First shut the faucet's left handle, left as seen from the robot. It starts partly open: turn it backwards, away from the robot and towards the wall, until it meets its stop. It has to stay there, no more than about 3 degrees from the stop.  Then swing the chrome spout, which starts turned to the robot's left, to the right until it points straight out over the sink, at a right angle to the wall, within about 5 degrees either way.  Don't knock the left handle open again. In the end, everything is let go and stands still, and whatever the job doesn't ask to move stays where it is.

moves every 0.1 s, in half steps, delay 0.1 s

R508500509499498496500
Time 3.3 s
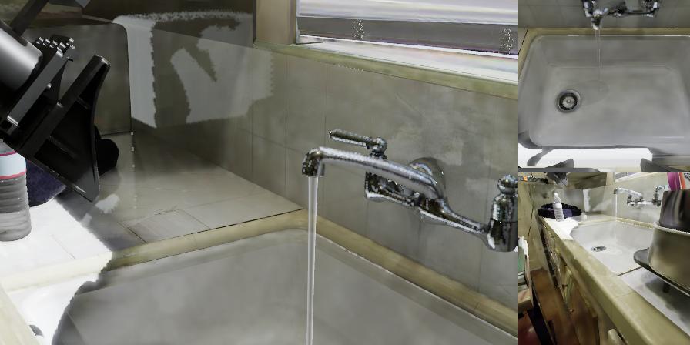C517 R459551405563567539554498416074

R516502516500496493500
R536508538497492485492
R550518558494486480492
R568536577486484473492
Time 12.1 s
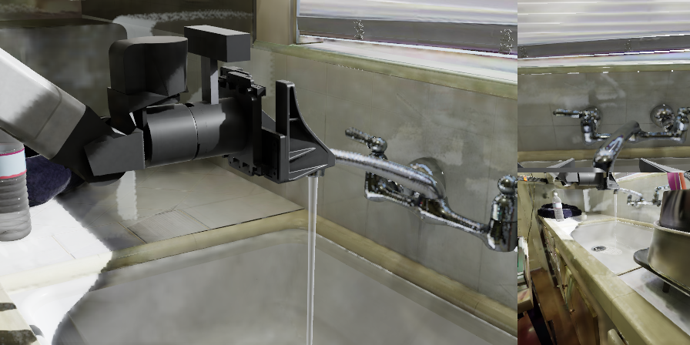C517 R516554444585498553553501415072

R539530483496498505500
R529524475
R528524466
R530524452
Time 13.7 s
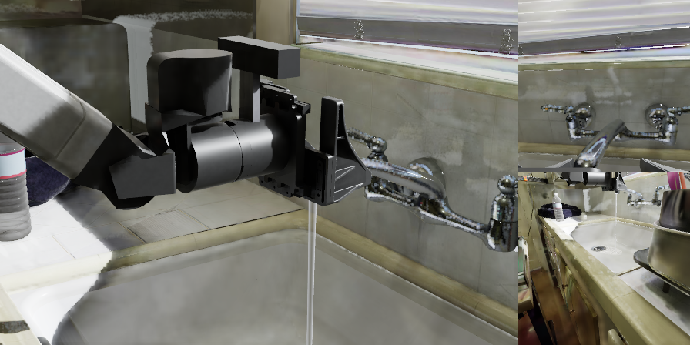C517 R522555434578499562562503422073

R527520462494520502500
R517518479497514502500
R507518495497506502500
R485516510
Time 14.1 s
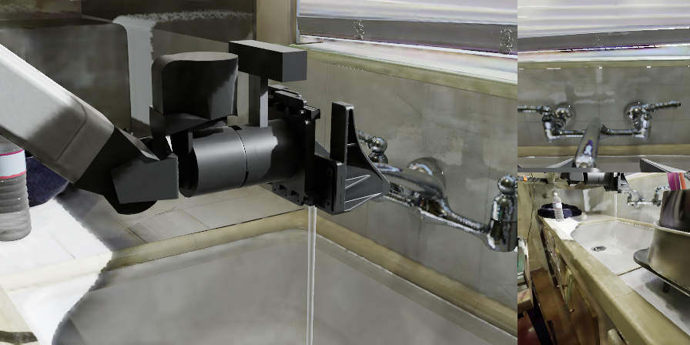C517 R526556427585500553553500415073

R467516516
R430508505501494504500
R400482499503492501500
R388436500507488493500
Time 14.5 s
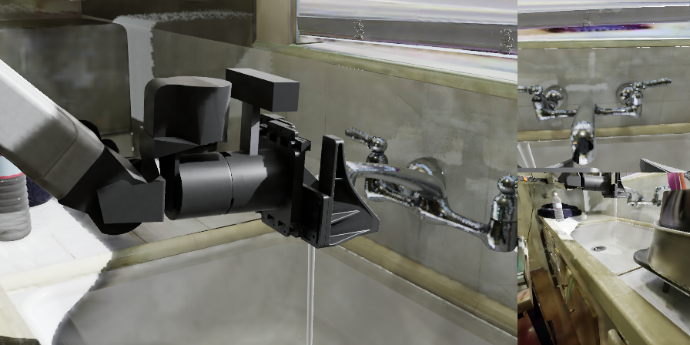C517 R521566422587509548548500413073

R390400503511484485500
R413402514513482484500
R431428524511480488500
R454456535509480492500
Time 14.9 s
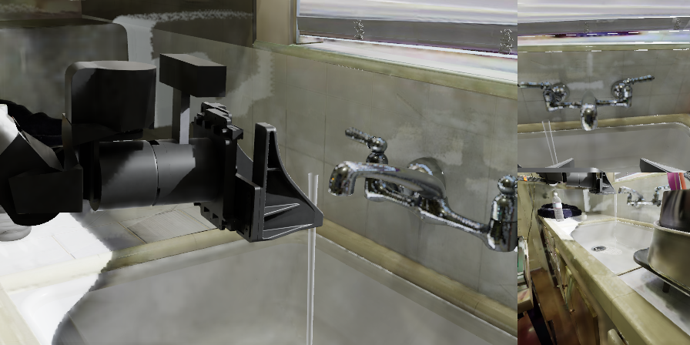C517 R509559415589506546546499411073

R462468541508478494500
R469462543508478494500
R470458545509478492500
R470456545509478492500
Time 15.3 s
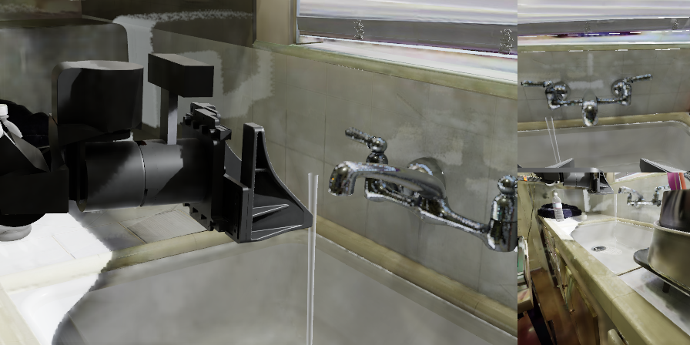C517 R507559414589507546546499411073

R470456545509478492500
R476462539508480494500
R479474536507482495500
R484490530504486499500
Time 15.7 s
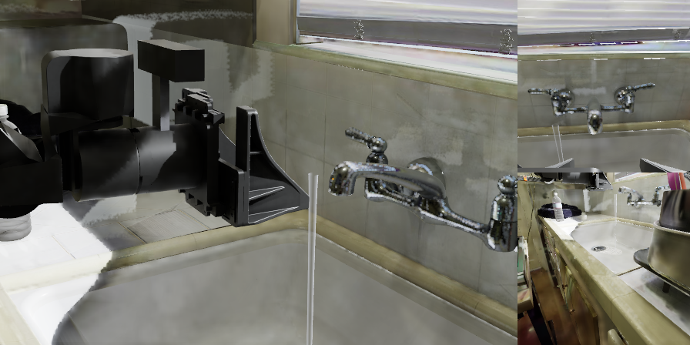C517 R505555416587502549549499413073

R491498518503492501500
R496500508
hold
hold
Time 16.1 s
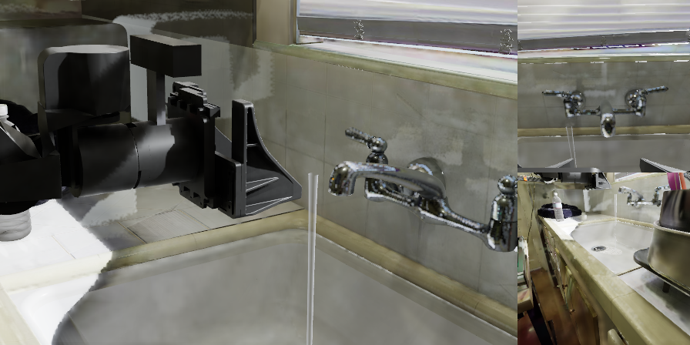C517 R504554419585502553553500415073

hold
hold
hold
hold
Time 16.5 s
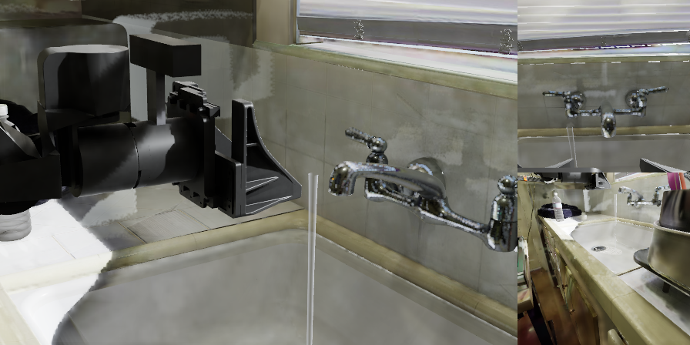C517 R504554419585501553553501415073

hold
hold
hold
hold
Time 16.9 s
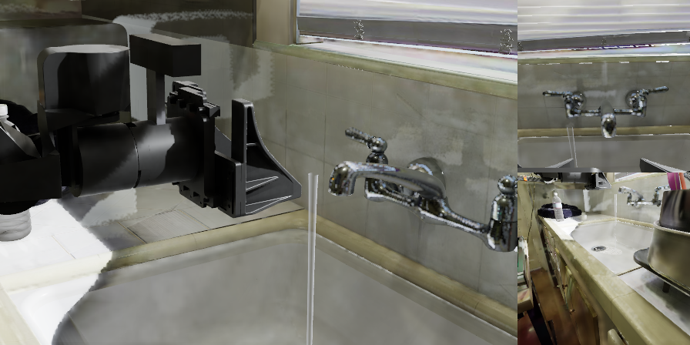C517 R504554419585501553553501415073

hold
hold
hold
hold
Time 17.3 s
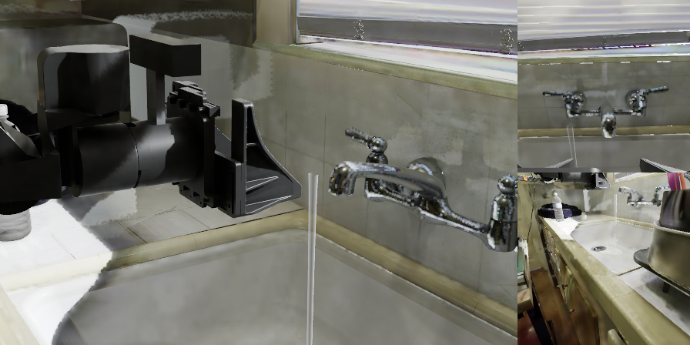C517 R504554419585501553553501415073

done
